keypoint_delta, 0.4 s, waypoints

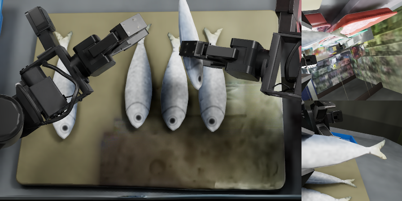R 8 662 297, -90 31 32, 36 92 13, 52. L -80 621 335, 85 -11 52, 8 -94 -32, 73. Camera 1624, -10 95 30, 99 10 0

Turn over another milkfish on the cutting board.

R488504512503468498479461497 L508498502495499513501513496
